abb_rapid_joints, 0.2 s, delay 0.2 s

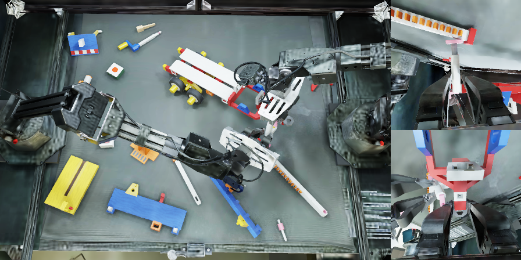R joints -8 -8 33 5 74 26, 12 -217 118, -10 -15 -98, 81 -59 0, 19. L joints -16 47 -30 57 56 76, -25 -182 85, 56 -56 -61, 57 80 -21, 15. Camera -362 5 993, 35 0 -93, 1 -100 0
T_ROB_R: MoveAbsJ [-8.3,-8.5,32.5,5.4,74.4,26.5], vmax, fine, tool0;
T_ROB_R: g_MoveTo 18.9;
T_ROB_L: MoveAbsJ [-15.7,47.1,-29.6,56.7,56.2,76.3], vmax, fine, tool0;
T_ROB_L: g_MoveTo 14.7;

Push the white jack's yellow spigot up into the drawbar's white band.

T_ROB_R: MoveAbsJ [-8.5,-8.5,32.5,5.0,74.6,26.0], vmax, fine, tool0;
T_ROB_R: g_MoveTo 0.0;
T_ROB_L: MoveAbsJ [-15.9,49.8,-28.1,63.7,56.8,68.6], vmax, fine, tool0;
T_ROB_L: g_MoveTo 0.0;
